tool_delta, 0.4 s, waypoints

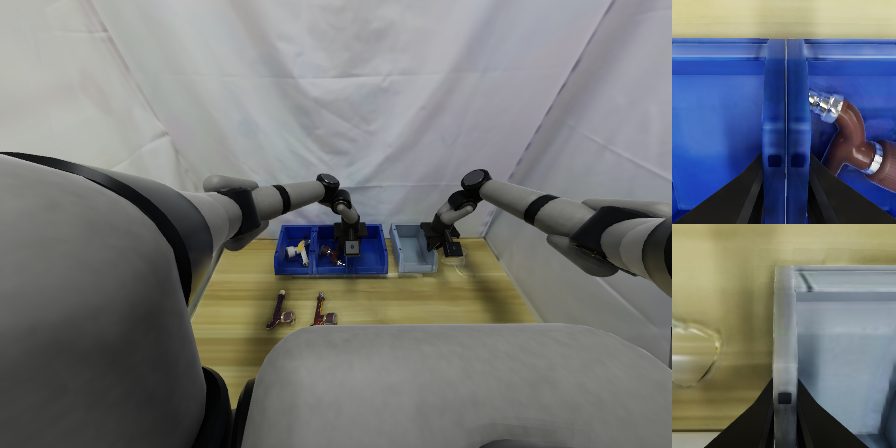R 321 554 414, -1 100 -10, -100 -1 -1, 11. L 42 551 410, 1 99 -14, -100 1 0, 22. Base. Camera 617, 0 72 69, 100 1 0

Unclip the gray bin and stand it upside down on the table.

R502498501500501500489 L500498499499500500478 B500500500
